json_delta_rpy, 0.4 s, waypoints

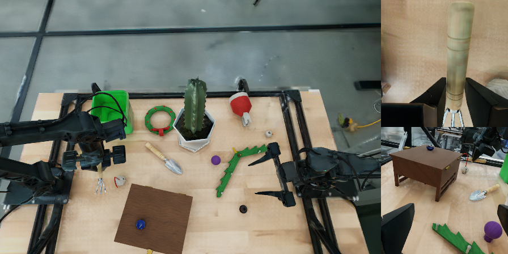R -17 -219 145, -12 96 -23, 98 16 13, 80. L 44 290 65, -26 11 -96, 16 -98 -15, 16. Camera -149 -7 843, 40 -2 -91, -3 -100 1

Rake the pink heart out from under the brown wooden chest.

{"right": {"position": {"x": 13.7, "y": 11.8, "z": 32.9}, "rotation": {"roll": 4.7, "pitch": -7.7, "yaw": 2.2}, "grip": 0.81}, "left": {"position": {"x": -8.6, "y": -21.1, "z": 37.9}, "rotation": {"roll": -7.9, "pitch": 0.5, "yaw": -2.0}, "grip": 0.01}}
